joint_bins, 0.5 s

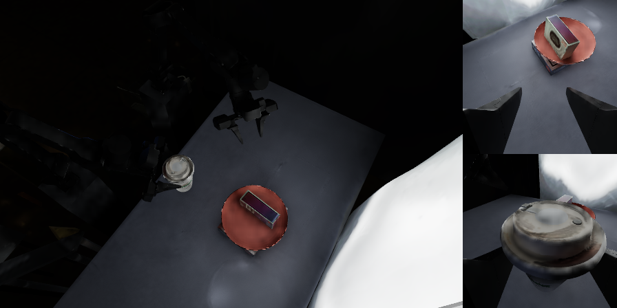R joints 28 80 29 30 -1 0, 351 -56 134, 82 46 -35, 49 -87 0, 76. L joints -6 104 86 -35 18 22, 470 149 166, 55 -36 -75, -55 -83 0, 58. Camera 683 -281 944, -26 39 -88, 83 55 0

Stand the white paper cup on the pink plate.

107 170 200 98 123 127 221 128 128 128 128 128 128 173
